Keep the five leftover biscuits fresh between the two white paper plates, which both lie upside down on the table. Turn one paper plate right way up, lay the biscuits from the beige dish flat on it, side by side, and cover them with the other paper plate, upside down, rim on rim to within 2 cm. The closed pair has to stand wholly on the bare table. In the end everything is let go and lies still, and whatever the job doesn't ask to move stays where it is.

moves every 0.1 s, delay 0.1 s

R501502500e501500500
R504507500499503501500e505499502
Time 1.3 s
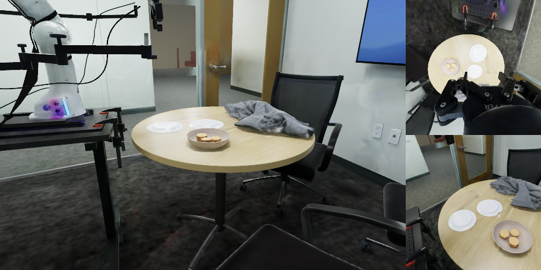C520 R452487541502599515467486593088e331410522

R509515501498508501500e511498503
R515525501497513502500e518496506
R520535502496517502500e526495508
R523545502495521503500e533495511
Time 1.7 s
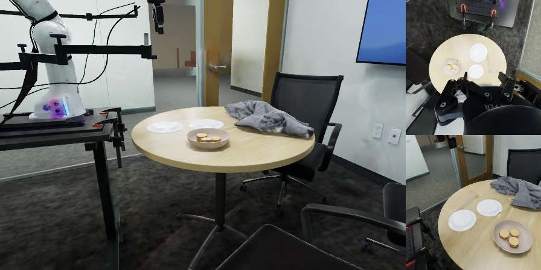C520 R454491542502599515474486596088e334409523

R525553502494525503500e539495513
R525560501493528504500e545497514
R525567500493530504500e549498515
R523572499493532503500e553501516
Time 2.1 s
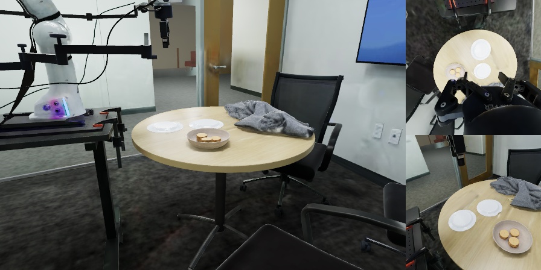C520 R460506544502599511498489599088e344408526

R520576500493533503500e555503516
R516579500493533503500e556506516
R512580501494534502500e557510515
R508580502495534502500e557513514
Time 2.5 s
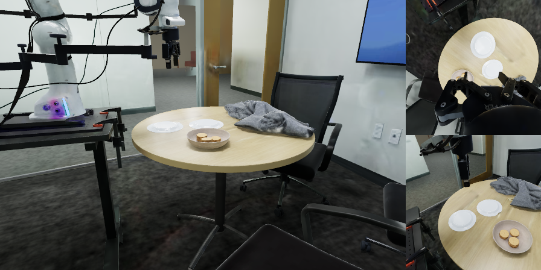C520 R466529545501600505530495595088e359409530

R503579503496533501500e555515512
R498577504496532501500e553518511
R494573505497530501500e550519510
R490568507498529501500e546520509
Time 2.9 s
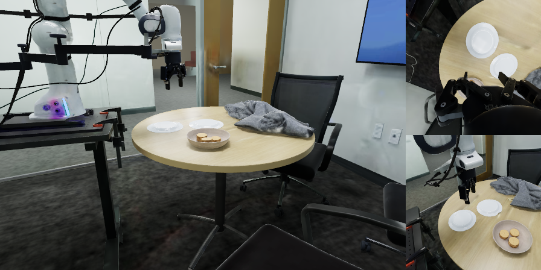C520 R466552546501600501559499580088e375413534

R488562507499527501500e542521508
R487555506500524500500e537520506
R487547505500521500500e531518504
R488538505500518500500e525516503
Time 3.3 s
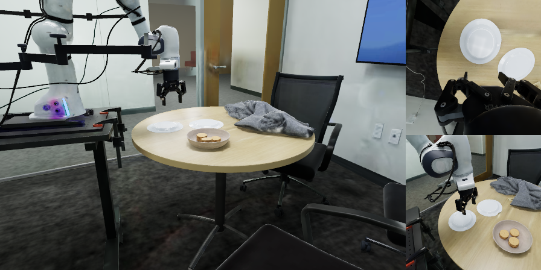C520 R462571549500600500578500562088e387419537

R490528504500514500500e519512501
R493518502500510500500e512508499
R496509501500506500500e506504498
R498503499500504500500
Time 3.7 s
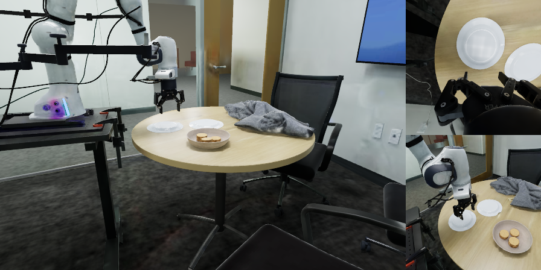C520 R459580550500600500586500552088e393423539

hold
R500498499
hold
hold
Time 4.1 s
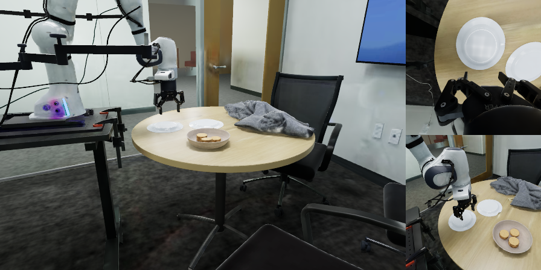C520 R459581550500600500587500550088e394423539

hold
hold
hold
hold
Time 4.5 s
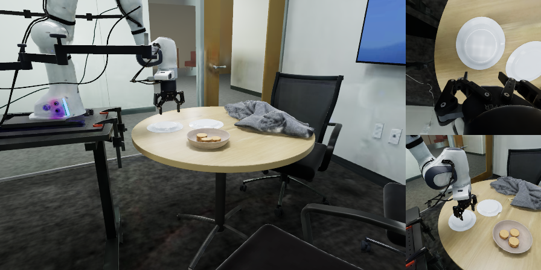C520 R459581550500600500587500549088e394423538

hold
hold
hold
hold
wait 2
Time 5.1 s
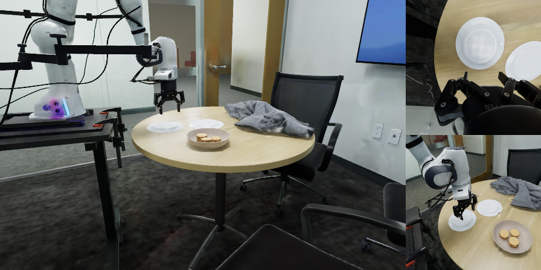C520 R459580550500600500587500549088e393423538

R498500500
R498500500
R503512492500499501460
R509523484500499501460
R510525483500499500460
R514533488500499500460
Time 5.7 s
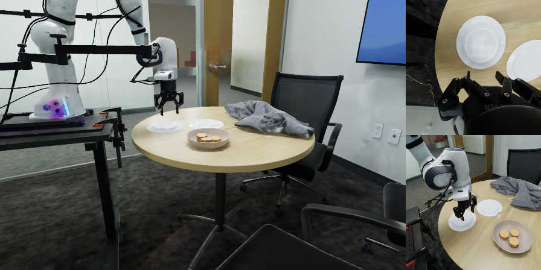C520 R459582548500600500588500548070e394424538

R516536494500498500465
R516537499500498500476
R515535500500498500486
R512532499
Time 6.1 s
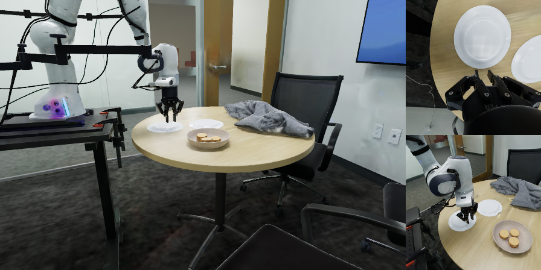C520 R460588546499600500588501548032e400428537

R511528499
R510523499
R508520498
R506518498
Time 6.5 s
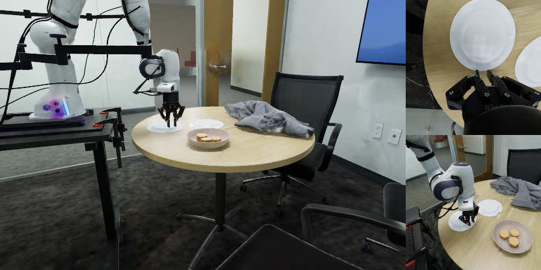C520 R461594546499600500588501548030e404433538

R505517498
R504515497
R502514497
R503512497
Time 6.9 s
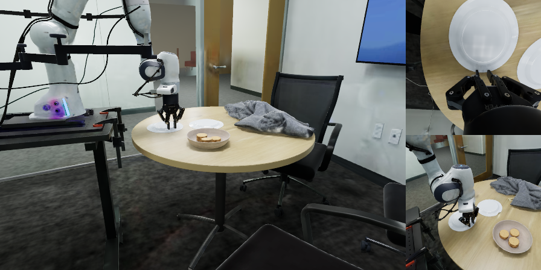C520 R461596547499600500588501548030e406434538

R504511497
R504509497
R504509497
R505508497
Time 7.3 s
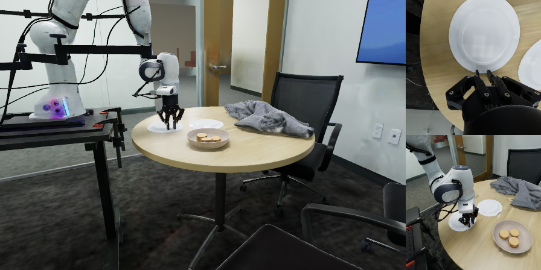C520 R460597547499600500588501548030e406435538

R505508497
R504508497
R504507497
R503504498
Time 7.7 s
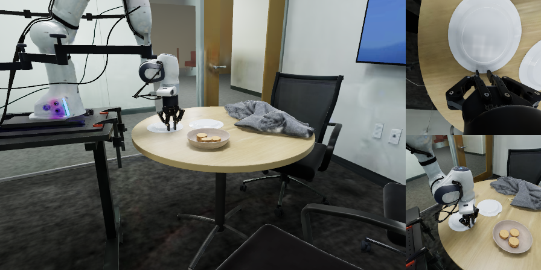C520 R461598546499600500587501549030e407436538

R502502500
R501499501
R500498501
R500498501
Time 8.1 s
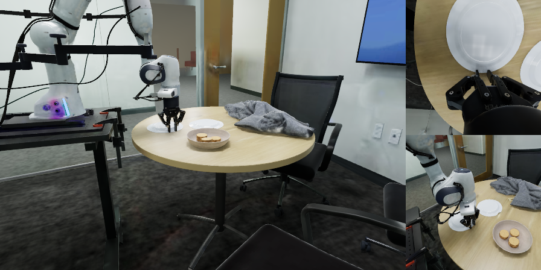C520 R462600546499600500587501549030e408437538

R499498501
R499498500
R499498500
R499498500
